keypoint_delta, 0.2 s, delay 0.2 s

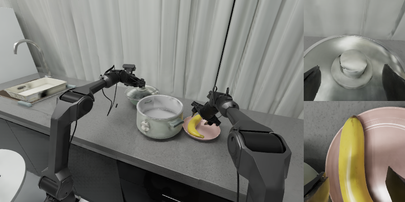R 244 438 601, -7 82 57, 71 44 -55, 64. L -84 346 832, 35 51 79, 92 0 -40, 75. Camera 517, 0 49 87, 100 0 0

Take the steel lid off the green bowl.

R495533532504502498494498502 L514523532495505499503506495
